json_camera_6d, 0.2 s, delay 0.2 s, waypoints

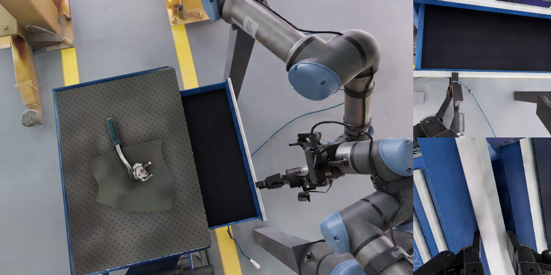R 207 191 1120, -96 25 14, -23 -39 -89, 31. L 257 66 827, -43 10 90, -21 -98 0, 88. Camera 995, 0 -23 -97
{"right": {"position": [0.207, 0.191, 1.120], "rotation": [0.166, 0.888, -0.429, -0.229, -0.388, -0.893], "gripper": 0.031}, "left": {"position": [0.257, 0.066, 0.827], "rotation": [-0.877, 0.190, -0.442, -0.214, -0.977, 0.005], "gripper": 0.088}}

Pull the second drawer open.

{"right": {"position": [0.237, 0.185, 1.121], "rotation": [0.169, 0.889, -0.426, -0.232, -0.384, -0.894], "gripper": 0.029}, "left": {"position": [0.258, 0.065, 0.827], "rotation": [-0.878, 0.190, -0.440, -0.213, -0.977, 0.005], "gripper": 0.088}}
